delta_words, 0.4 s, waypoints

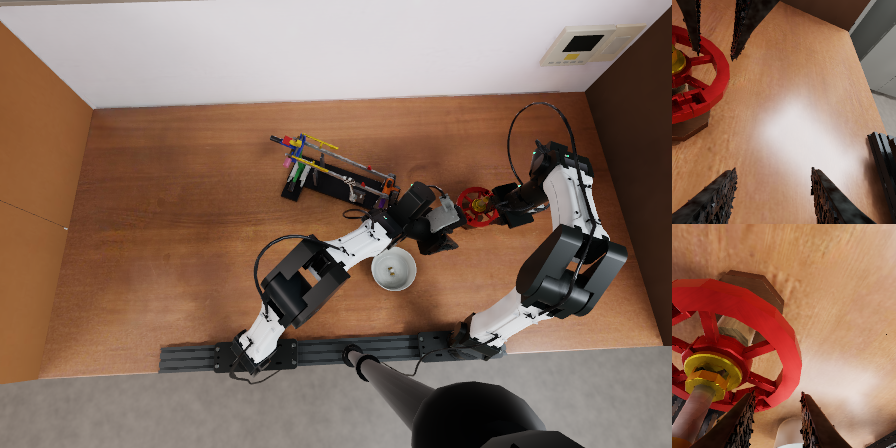R 395 837 294, -22 97 -2, 30 5 -95, 24. L 287 827 234, 87 48 -11, 8 -35 -93, 40. Camera 949, 0 95 31, 100 0 0

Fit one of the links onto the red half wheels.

R right 101 up 41 away 28 tipnear 1 cw 10 tipright 14 open 1 L right 0 tipaway 0 open 1
